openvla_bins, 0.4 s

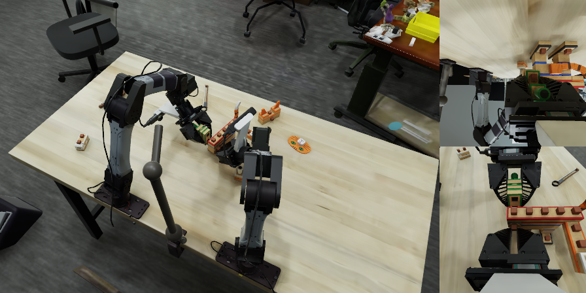R 1 11 1251, -67 -13 73, 65 -59 49, 13. L -57 -34 1277, 54 79 27, 64 -60 48, 31. Camera 1064, 0 -63 -78

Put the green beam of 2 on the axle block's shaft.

128 128 128 128 128 128 0 128 128 128 127 129 128 0
